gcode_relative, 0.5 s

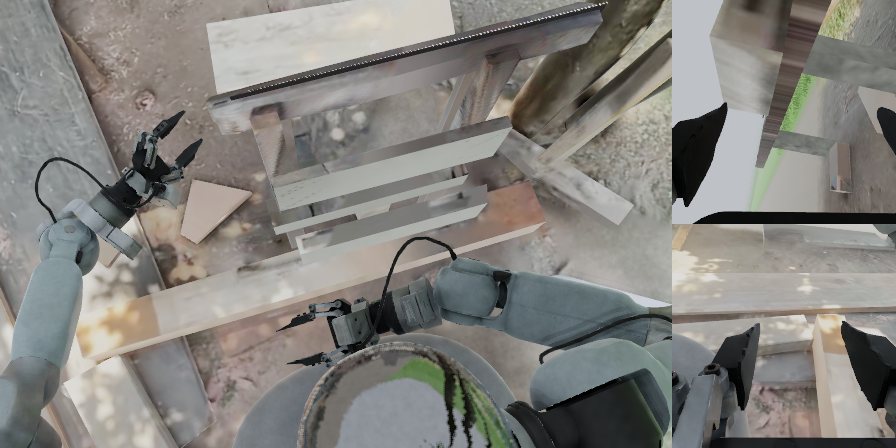R 205 75 418, 9 95 -29, 99 -6 11, 51. L 623 101 396, 47 -88 -1, -19 -9 -98, 91. Camera 122 25 1492, 22 -8 -97, -36 -93 0

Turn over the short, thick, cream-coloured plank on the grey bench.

T1 G91 G1 X0.0 Y0.0 Z0.0 A0.0 B0.0 C0.0 S52.4
T2 G91 G1 X0.1 Y-0.7 Z35.0 A3.8 B-9.4 C-7.5 S92.2
